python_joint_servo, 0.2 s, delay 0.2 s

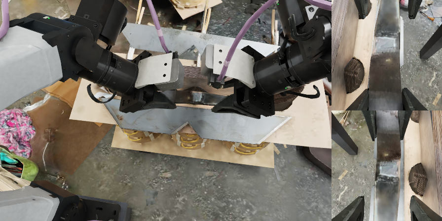R joints 17 86 64 -57 -38 -71, 247 -45 162, -3 64 -77, 100 4 -1, 44. L joints -14 81 53 -44 44 65, 244 47 144, 3 -73 -69, -100 -6 2, 28. Camera 50 -5 559, 37 13 -92, 15 -99 -8
right.servo_j([0.296, 1.497, 1.122, -0.998, -0.671, -1.241])
right.gripper.move(0.044)
left.servo_j([-0.251, 1.419, 0.919, -0.771, 0.768, 1.131])
left.gripper.move(0.028)

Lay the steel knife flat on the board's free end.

right.servo_j([0.245, 1.485, 1.161, -1.091, -0.663, -1.292])
right.gripper.move(0.045)
left.servo_j([-0.240, 1.419, 0.921, -0.779, 0.771, 1.146])
left.gripper.move(0.000)
